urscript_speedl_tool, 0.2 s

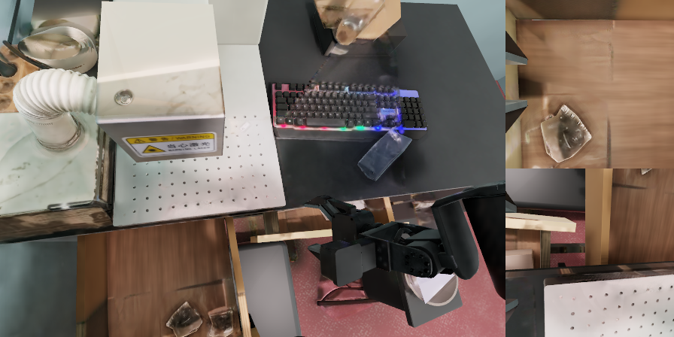R 188 471 31, -43 88 22, -12 -29 95, 81. L -145 598 -251, -3 97 22, 99 0 14, 36. Camera 497, 13 95 30, 99 -14 0

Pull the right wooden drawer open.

speedl(in_tool([0.003, -0.001, 0.005, 0.00, -0.01, -0.05]), a=5) # right
rq_move(63) # right
speedl(in_tool([-0.006, 0.003, 0.001, 0.00, 0.00, 0.00]), a=5) # left
rq_move(172) # left
